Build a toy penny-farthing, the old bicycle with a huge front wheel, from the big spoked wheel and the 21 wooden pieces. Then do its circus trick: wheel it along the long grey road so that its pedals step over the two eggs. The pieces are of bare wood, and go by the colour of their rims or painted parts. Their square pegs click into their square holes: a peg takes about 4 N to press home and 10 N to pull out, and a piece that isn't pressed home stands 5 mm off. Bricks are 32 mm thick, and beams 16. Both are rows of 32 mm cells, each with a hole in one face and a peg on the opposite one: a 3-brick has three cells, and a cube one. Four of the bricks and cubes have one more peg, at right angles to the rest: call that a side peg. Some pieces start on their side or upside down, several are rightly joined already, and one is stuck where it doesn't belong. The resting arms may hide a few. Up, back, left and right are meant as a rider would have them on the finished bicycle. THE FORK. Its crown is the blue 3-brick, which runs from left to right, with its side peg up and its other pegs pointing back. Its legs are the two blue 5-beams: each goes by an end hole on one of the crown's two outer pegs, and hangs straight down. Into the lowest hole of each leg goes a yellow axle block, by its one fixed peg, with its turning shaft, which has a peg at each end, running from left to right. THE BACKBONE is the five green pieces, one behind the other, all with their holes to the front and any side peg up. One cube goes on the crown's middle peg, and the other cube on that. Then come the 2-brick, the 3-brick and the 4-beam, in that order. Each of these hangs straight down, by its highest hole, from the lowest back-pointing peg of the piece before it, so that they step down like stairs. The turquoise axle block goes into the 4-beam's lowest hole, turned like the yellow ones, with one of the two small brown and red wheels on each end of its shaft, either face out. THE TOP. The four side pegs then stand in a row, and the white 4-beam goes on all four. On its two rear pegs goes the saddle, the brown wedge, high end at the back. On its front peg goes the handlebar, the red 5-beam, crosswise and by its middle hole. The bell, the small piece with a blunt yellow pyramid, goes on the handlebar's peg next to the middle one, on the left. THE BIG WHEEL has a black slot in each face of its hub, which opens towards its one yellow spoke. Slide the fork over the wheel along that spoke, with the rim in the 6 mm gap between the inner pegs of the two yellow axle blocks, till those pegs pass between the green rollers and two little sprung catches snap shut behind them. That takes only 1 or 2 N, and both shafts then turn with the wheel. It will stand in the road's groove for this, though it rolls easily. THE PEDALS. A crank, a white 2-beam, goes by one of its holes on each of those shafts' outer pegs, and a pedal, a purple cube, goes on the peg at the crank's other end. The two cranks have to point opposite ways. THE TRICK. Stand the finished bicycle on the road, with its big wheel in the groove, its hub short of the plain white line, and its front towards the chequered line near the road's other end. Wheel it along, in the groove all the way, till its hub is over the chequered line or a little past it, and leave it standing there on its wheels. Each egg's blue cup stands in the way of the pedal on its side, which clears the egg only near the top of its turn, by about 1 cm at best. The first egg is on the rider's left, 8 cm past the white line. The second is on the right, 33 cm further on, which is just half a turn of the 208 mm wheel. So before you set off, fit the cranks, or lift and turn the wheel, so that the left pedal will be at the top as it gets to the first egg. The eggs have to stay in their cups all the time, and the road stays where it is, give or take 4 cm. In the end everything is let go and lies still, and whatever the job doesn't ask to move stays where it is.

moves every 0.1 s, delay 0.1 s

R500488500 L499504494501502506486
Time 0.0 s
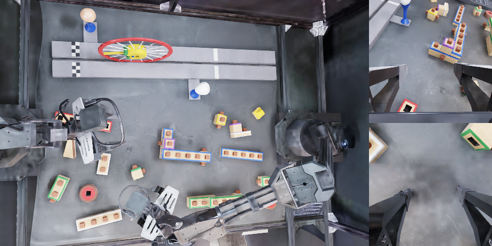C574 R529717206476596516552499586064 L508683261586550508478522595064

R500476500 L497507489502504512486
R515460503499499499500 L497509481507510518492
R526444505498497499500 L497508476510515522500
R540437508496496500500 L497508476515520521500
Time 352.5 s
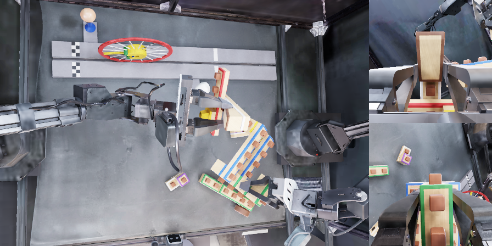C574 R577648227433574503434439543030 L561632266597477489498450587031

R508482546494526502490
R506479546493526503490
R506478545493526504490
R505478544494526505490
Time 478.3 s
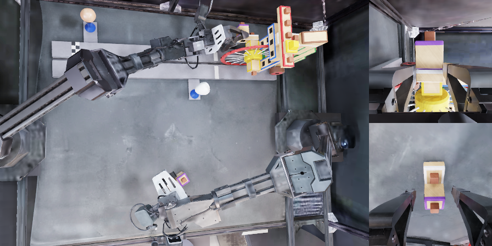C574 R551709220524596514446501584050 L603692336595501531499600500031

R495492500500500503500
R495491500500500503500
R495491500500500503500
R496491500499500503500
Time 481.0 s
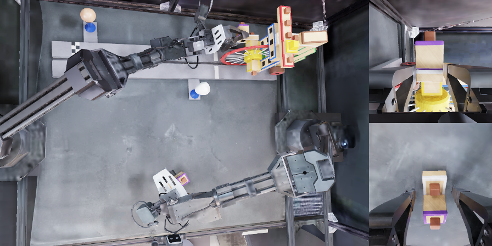C574 R551715220521597514445500584050 L603692336595501531499600500031

R503503502
R502502502501501499460
R502502501501501499460
R501502501501501499464
R501501500500501500471
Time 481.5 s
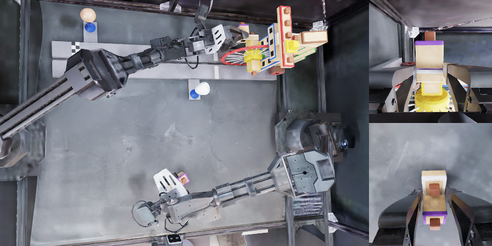C574 R552715220521597514446500584030 L603692336595501531499600500031

R501502500500500500471
R500501500500500500471
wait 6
R500488501
R501476502501501500490
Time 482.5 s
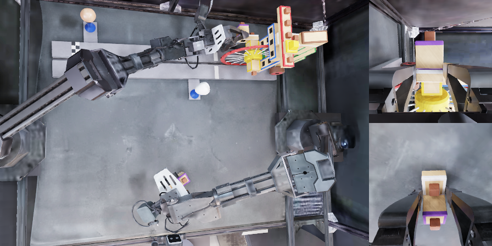C574 R552715220522597514446500584030 L603692336595501531499600500031

R515467518511508499490
R527463532520515500490
R540471545528519500490
R546480551532520501490
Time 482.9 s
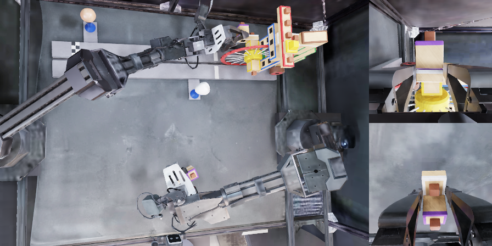C574 R558707228526593526458486590030 L603692336595501531499600500031

R547485554534518502490
R547486556535517503490
R544486559536515506490
R542485561536514507490
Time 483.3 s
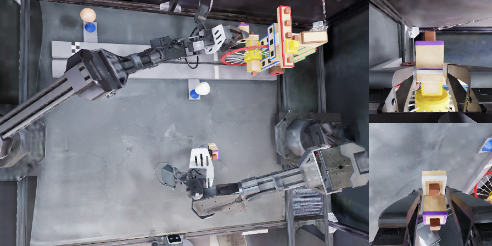C574 R574702248532577555482448583030 L603692336595501531499600500031

R542486562537512507490
R545486562537510506490
R549487559537505505490
R553486556538501503490
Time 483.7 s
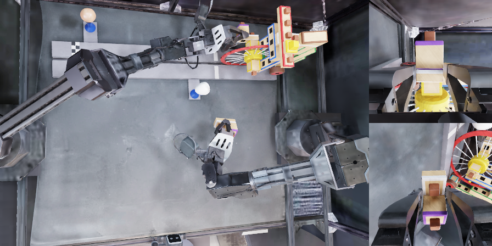C574 R589697269534551579501416554030 L603692336595501531499600500031

R554487551536495500490
R554487548534492497490
R546488543528491496490
R539489539523491495490
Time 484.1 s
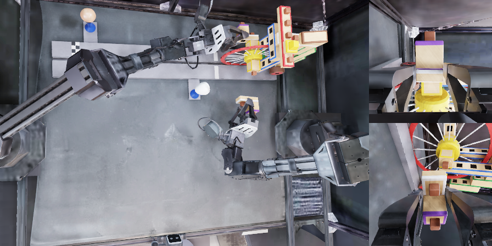C574 R606693287528517595504401517030 L603692336595501531499600500031

R525493533515494494490
R515497528508496494490
R507499518504498496490
R505501509503499497490
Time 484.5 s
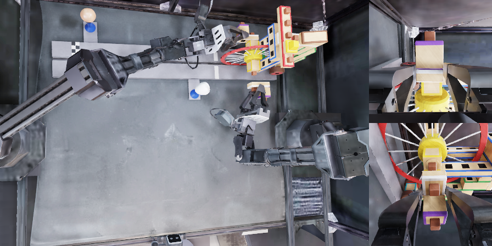C574 R613691297522502598501400502030 L603692336595501531499600500031

R504501503503499498490
R504501502502500497490
R503501502502500497490
R503501502502500497490
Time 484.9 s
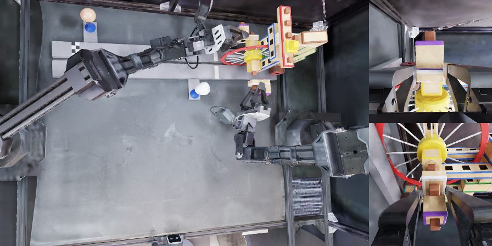C574 R614691298521502598501400502030 L603692336595501531499600500031

R503500501
R502499501
R502500500
hold
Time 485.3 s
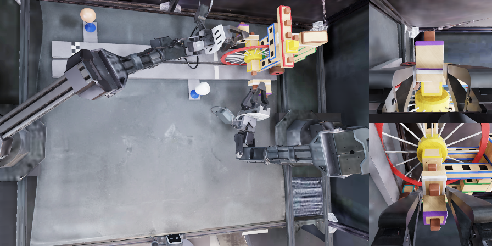C574 R614691299521500598499400500030 L603692336595501531499600500031

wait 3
R500500503
R500501506
R500501508
R500502509500500499490
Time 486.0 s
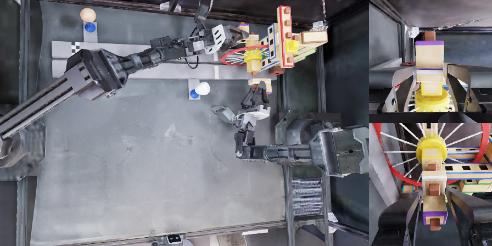C574 R614691300521499598499400499030 L603692336595501531499600500031

R500502506
R500501503
hold
hold
